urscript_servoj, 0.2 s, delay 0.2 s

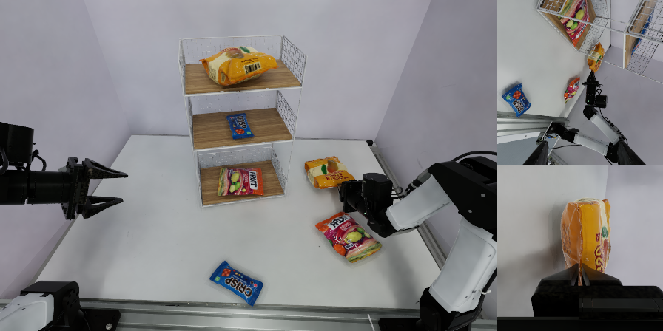R joints 14 104 29 52 4 92, 418 -303 67, 90 17 -40, 39 7 92, 5. L joints 0 41 56 -60 45 -70, 181 279 292, 50 -70 -51, 50 -25 83, 54. Camera -165 7 668, 75 1 -66, 2 -100 1
servoj([0.2507, 1.8133, 0.5124, 0.9011, 0.0676, 1.6000]) # right
rq_move(243) # right
servoj([0.0039, 0.7230, 0.9856, -1.0467, 0.7847, -1.2280]) # left
rq_move(111) # left

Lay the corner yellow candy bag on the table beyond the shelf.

servoj([0.2519, 1.8160, 0.4923, 0.9094, 0.0788, 1.6048]) # right
rq_move(255) # right
rq_move(109) # left
